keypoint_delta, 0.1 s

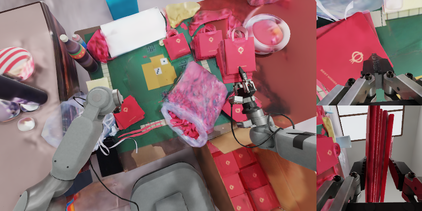R 348 578 278, -26 -10 96, 11 -99 -7, 36. L -205 741 161, -4 98 17, -21 -18 96, 0. Camera 859, 0 98 20, 100 0 0

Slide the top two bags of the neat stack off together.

R576502445500465497489536502 L500500500
